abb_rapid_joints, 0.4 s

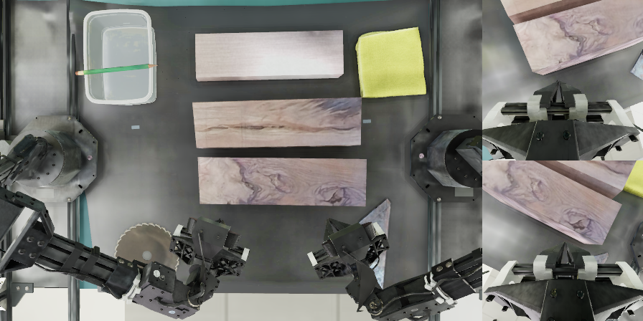R joints 45 9 25 -33 73 122, -139 -166 93, 52 22 -83, 44 -90 4, 0. L joints -34 21 7 32 72 -119, -143 72 94, 48 -21 -85, -33 -94 5, 0. Camera 0 13 857, -1 2 -100, 0 -100 -2
T_ROB_R: MoveAbsJ [44.7,8.7,24.9,-32.6,73.3,122.1], vmax, fine, tool0;
T_ROB_R: g_MoveTo 0.0;
T_ROB_L: MoveAbsJ [-34.2,20.9,6.7,32.5,72.3,-118.8], vmax, fine, tool0;
T_ROB_L: g_MoveTo 0.0;

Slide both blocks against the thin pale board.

T_ROB_R: MoveAbsJ [44.8,10.7,27.6,-35.8,73.4,133.4], vmax, fine, tool0;
T_ROB_L: MoveAbsJ [-31.9,26.8,3.3,38.4,73.4,-117.8], vmax, fine, tool0;
